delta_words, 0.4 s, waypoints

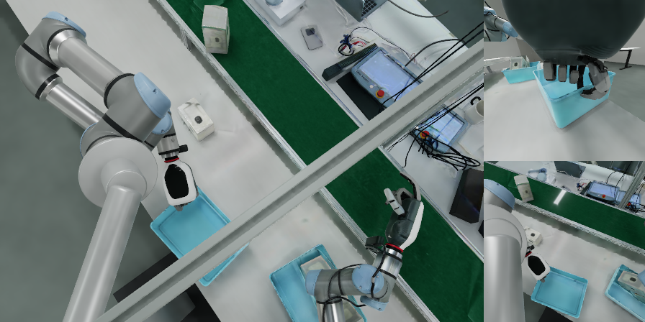R 470 1138 233, -39 -41 82, 62 54 57, 96, tips 39 54 200, 47 167 207, 32 113 125, 3 132 142, -23 143 118. L -245 1427 238, -27 93 -24, 67 0 -74, 2, tips -17 111 182, -19 125 188, -19 114 125, -3 124 104, 16 127 84. Camera 1516, 0 96 27, 100 0 0

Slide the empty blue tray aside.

L left 16 up 2 near 5 tipaway 0 close 2i500500500
